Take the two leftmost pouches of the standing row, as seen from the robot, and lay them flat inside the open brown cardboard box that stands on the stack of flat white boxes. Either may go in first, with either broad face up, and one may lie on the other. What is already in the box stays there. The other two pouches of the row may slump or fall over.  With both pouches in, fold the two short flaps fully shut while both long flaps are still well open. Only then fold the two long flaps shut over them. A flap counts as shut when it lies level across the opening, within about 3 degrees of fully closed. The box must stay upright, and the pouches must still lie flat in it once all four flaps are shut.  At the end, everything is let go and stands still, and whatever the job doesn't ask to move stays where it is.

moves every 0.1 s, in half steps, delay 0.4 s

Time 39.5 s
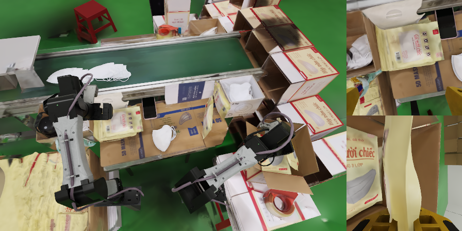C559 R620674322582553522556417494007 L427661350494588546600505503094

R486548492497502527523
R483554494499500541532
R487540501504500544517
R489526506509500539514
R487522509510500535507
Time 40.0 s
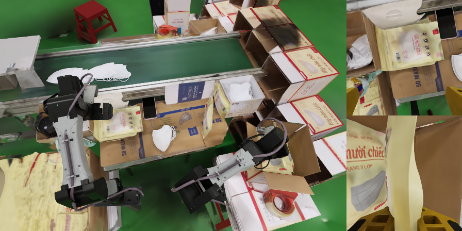C559 R620684322580556522558419494021 L427661350494588546600505503094

R485520509509500533500
R483520508508500530500
R474506508509500535500
R465494509508500536500
R472450514510510531500
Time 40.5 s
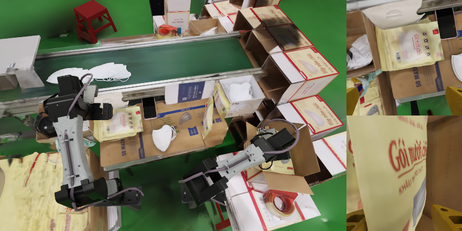C559 R618690321563575520577436494051 L427661350494588546600505503094

R479416517510520522500
R496388524511530514500
R503384532508536512500
R506434520504530511500
R507480508501522507500
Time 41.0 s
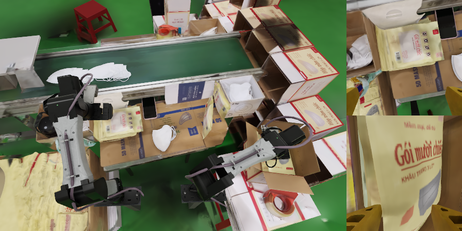C559 R613685321546586520589455491051 L427661350494588546600505503094

R498512495497514507500
R495516496495508506500
R495514496493504506500
R495514496493502506500
R497512497496500505500
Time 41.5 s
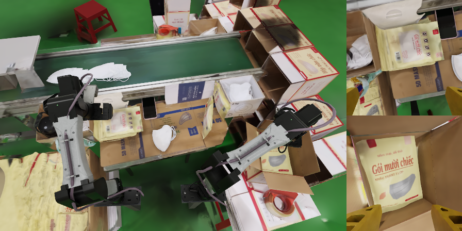C559 R614666326546587520588460475051 L427661350494588546600505503094

R497506497
R496504498
R496504498
hold
hold
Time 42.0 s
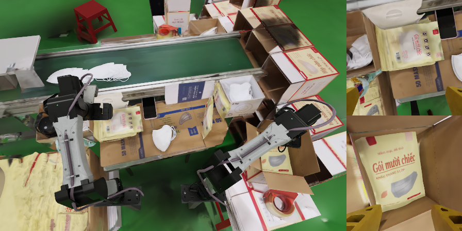C559 R614668326544588517588461473051 L427661350494588546600505503094

hold
R504490526498504504483
R510476551499506506483
R518470557503508503491
R525476562505512502484
R522480567505514502484
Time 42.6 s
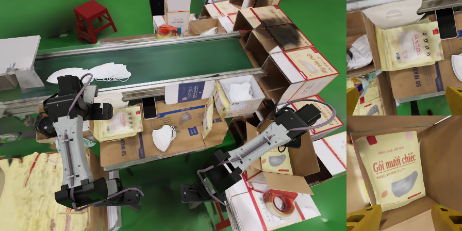C559 R614668326544588517588461473051 L427661350494588546600505503094

R525482581505514502492
R519490555504512502500
R520504553504514502487
R521514556504514502487
R523524574503514503500
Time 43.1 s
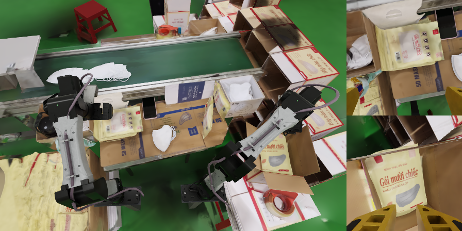C559 R617664339539591515590466472020 L427661350494588546600505503094

R515522553503510503500
R516536542503512503500
R516544538504512502500
R518556543504512502500
R506556505499510506500
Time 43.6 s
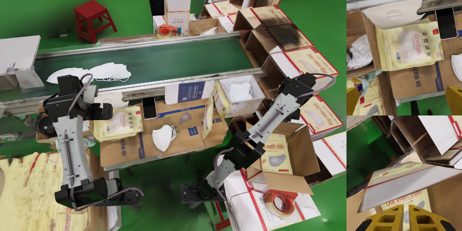C559 R620667353536592513589469468004 L427661350494588546600505503094

R500540467498508505500
R497522435502514505500
R497500415513524501500
R497484428516522498500
R493502438519526502500
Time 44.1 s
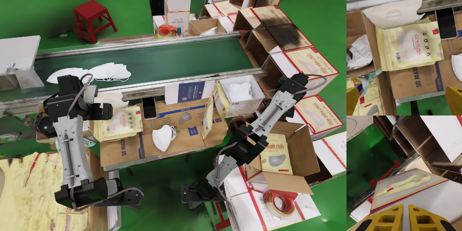C559 R622675359536593513588471463004 L427661350494588546600505503094

R492528446519530506500
R490538454517530510500
R493546462519534511500
R496552474523538508500
R493544481519530506500
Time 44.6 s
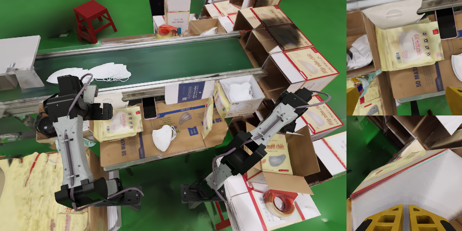C559 R622681344534593509583474450004 L427661350494588546600505503094

R493530490514518504500
R491498472516516503500
R488484444519520506500
R487474422521524507500
R486472443518516504500
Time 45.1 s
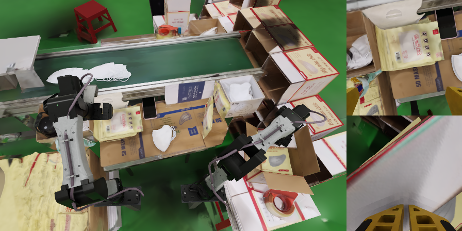C559 R622692336531595509572482433004 L427661350494588546600505503094

R484470449520514505500
R480472443522514505500
R480472427524518506500
R484476449521512503500
R484476453521510503500
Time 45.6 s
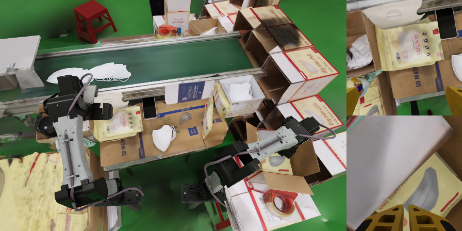C559 R622689324531594512562489423004 L427661350494588546600505503094

R481478445522512505500
R480476432524516506500
R487476452520510500500
R489472456521508498500
R490468449522510499500
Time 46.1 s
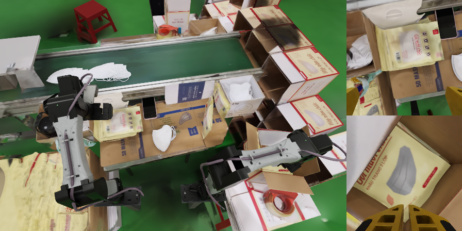C559 R620684310530594517550500413004 L427661350494588546600505503094

R492462435523514497500
R500460456519508491500
R502466457519508491500
R501470445520510494500
R503472431520514496500
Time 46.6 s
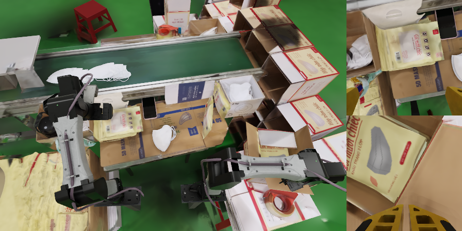C559 R617682294526594522535512407004 L427661350494588546600505503094

R506480452516508494500
R510504458516508494500
R509524456516510494500
R508540444517514497500
R507540461515510500500
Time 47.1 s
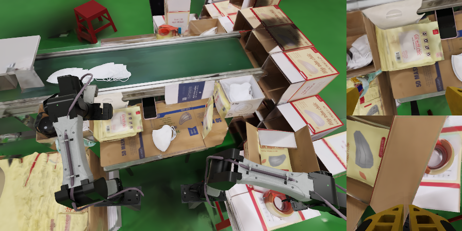C559 R615678279528592526521520404004 L427661350494588546600505503094

R508554486515510500500
R511568505514512498500
R508578512515518500500
R503528528513516501500
R504476544512510499500
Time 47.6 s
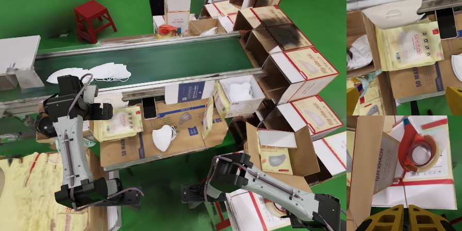C559 R616684268531591528511526404004 L427661350494588546600505503094

R508444550505506494500
R510426546500504491500
R513410563492506488500
R515404579487506490500
R512424591488508492500
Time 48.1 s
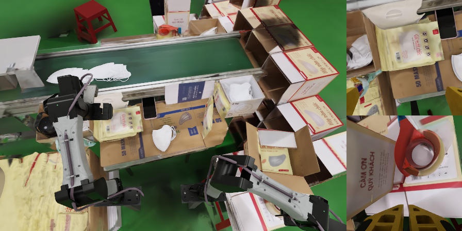C559 R617694271529591530503530405004 L427661350494588546600505503094

R510450584489512495500
R508468570490516498500
R512484567488516497500
R514494566487516494500
R515502553488514492500
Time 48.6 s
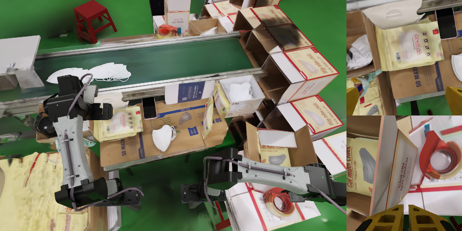C559 R619679288531592525508524403004 L427661350494588546600505503094

R513522543487516494500
R511538534486516496500
R506546527487512501500
R504546515488512501500
R506544507489510500500
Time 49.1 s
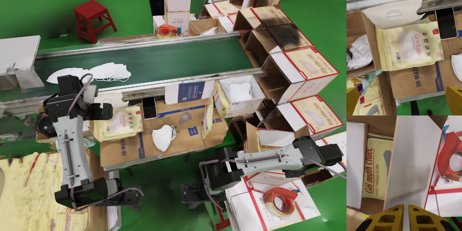C559 R621678305533593518507517402004 L427661350494588546600505503094

R504542502491508500500
R502536501493506501500
R502530501493506501500
R504528502494504499500
R504522500496504500500
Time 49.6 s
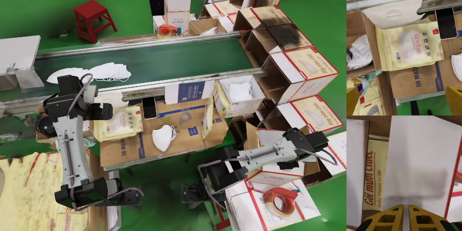C559 R621685311534593511503511401004 L427661350494588546600505503094

R503524497
R503524499
R501526498
R501520498
R501514498
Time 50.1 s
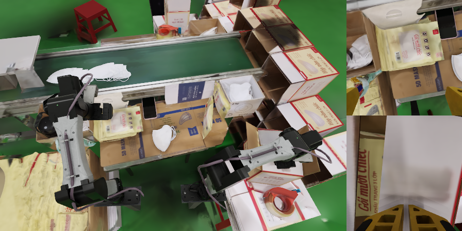C559 R621689312534594507501507400004 L427661350494588546600505503094

R503510499
R503510499
R501508498
R500508500
R498508499
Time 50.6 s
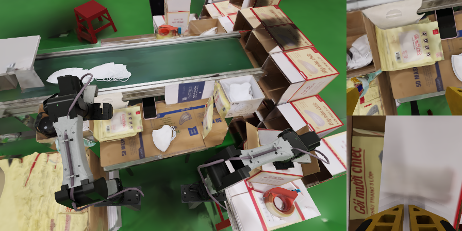C559 R621692312534594506501507400004 L427661350494588546600505503094

R498508499
R520466500498500499500
R543424502499502497500
R573386504499504493500
R592366506502504486500
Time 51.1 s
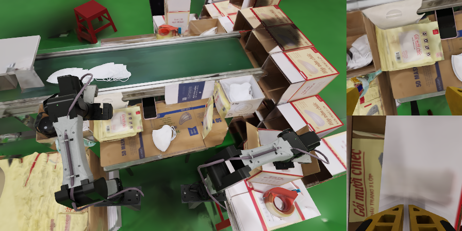C559 R622692312535593506500506400004 L427661350494588546600505503094

R604378503502504486500
R612394500501504487500
R607440500502504490500
R598478501502502490500
R578502498
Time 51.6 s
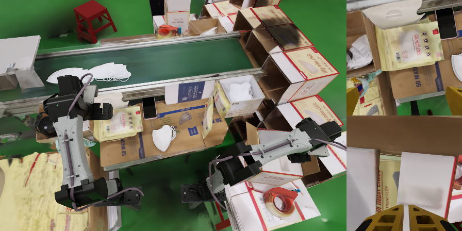C559 R632676314535594505499505400004 L427661350494588546600505503094

R563524498502500496500
R554542498502500495500
R545544498502500495500
R496534498
R461512500
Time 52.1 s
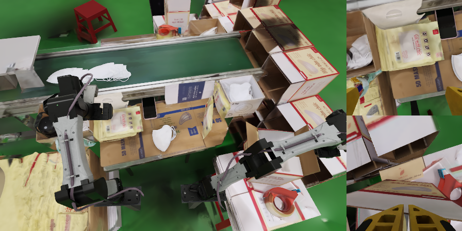C559 R652670316539592504495507400004 L427661350494588546600505503094

R429492505502500501500
R417460513503502493500
R416460521504502491500
R420484521505504494500
R441500515503504497500
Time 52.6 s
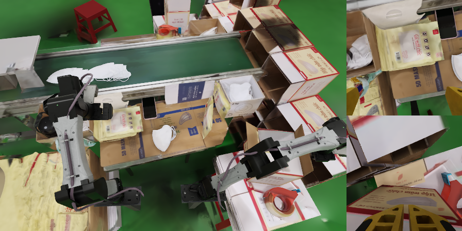C559 R655683316536593503494505400004 L427661350494588546600505503094

R450518513502506501500
R458526514503506499500
R466532513502506501500
R475532513
R488520508503504497500
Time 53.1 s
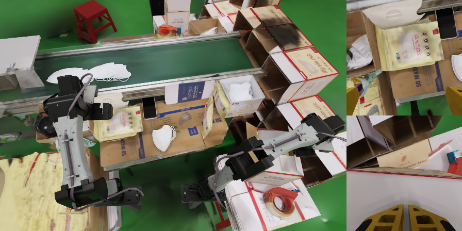C559 R639683321535593504495506400004 L427661350494588546600505503094

R491510500
R452486513500502496500
R412460524498502495500
R397448528499502493500
R414434520501506487500
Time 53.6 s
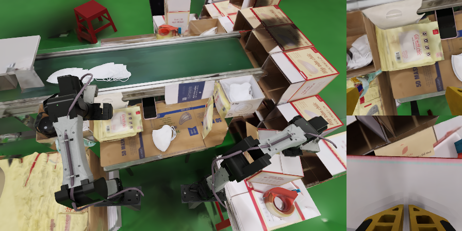C559 R634691323535594503493506400004 L427661350494588546600505503094

R428434509500510485500
R451454502499510488500
R450458504500510489500
R444456503500510489500
R430448510501508487500
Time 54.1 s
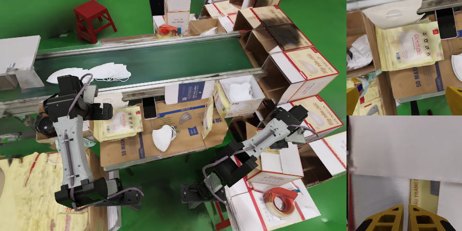C559 R619687329537593503496505400004 L427661350494588546600505503094

R450452504504508486500
R454452505506510487500
R447454507506510487500
R432448515508508486500
R453448512511510485500
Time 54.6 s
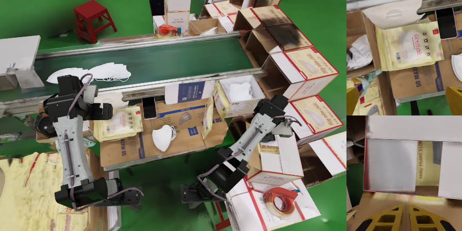C559 R604680334541591500495502400004 L427661350494588546600505503094

R462470511516510485500
R458498514515510487500
R445520515513506491500
R461518509510508493500
R486532502511508494500
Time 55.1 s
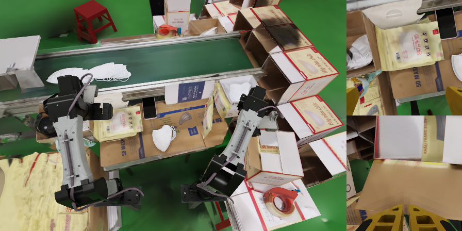C559 R592676337543590499496501400004 L427661350494588546600505503094

R502548501514506493500
R503564497511502496500
R501546494507500499500
R520500489
R540460490
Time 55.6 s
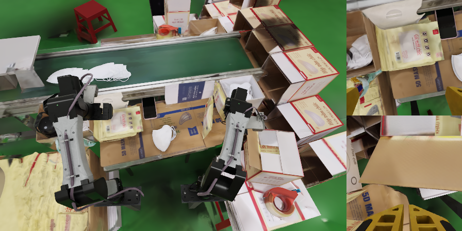C559 R583683342547588505495509401004 L427661350494588546600505503094

R555434490
R558416493505494498500
R561424490500490500500
R569438489497490503500
R571446488496488505500
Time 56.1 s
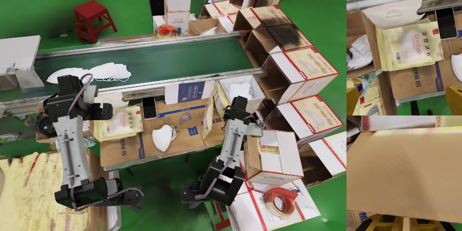C559 R586690340548588506491511401004 L427661350494588546600505503094

R552458493497488503500
R552474493498486504500
R562490489498488504500
R563496487498490504500
R561510492498490504500
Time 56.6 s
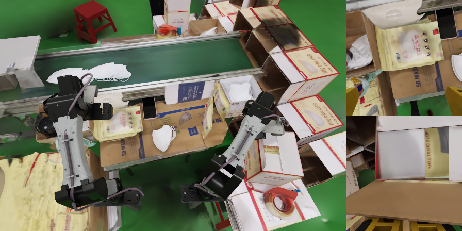C559 R599679337548588504489511401004 L427661350494588546600505503094

R555516494499488502500
R551518494500490500500
R536526494499490502500
R519532493498492504500
R511536494498492505500
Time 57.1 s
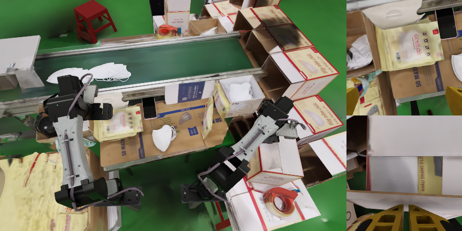C559 R611681333544590502491507401004 L427661350494588546600505503094

R509530495498494505500
R509522495498494504500
R509518495500496504500
R506514496
R505514498
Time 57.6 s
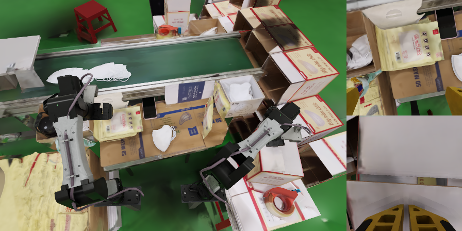C559 R619687332545589502493506400004 L427661350494588546600505503094

R503516499
R503518499
R501512498
R500510496
R500510496
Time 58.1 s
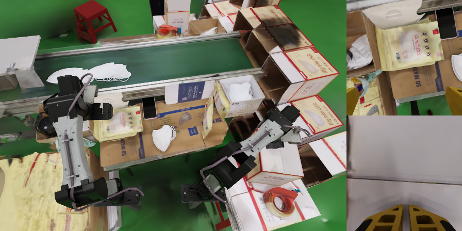C559 R620690331544590501493505400004 L427661350494588546600505503094

R500508496
R500508496
R500508496
R500508496
R497508497
R493470492500498496540
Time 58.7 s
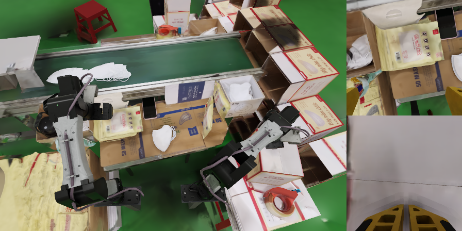C559 R620691331544590502494505400004 L427661350494588546600505503094

R486430487503500488540
R481394483504500482540
R489356486507502470540
R495336491510502463540
R492338490510504463520
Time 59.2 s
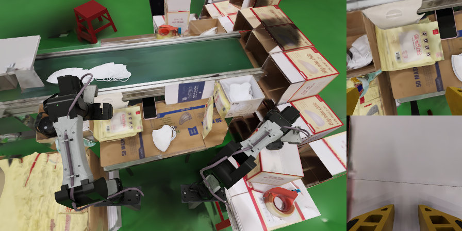C559 R619691331544590502494505400033 L427661350494588546600505503094

R494386489508506473506
R500430491506506483500
R500462491502504490500
R501468494503502493500
R500468496503502493500
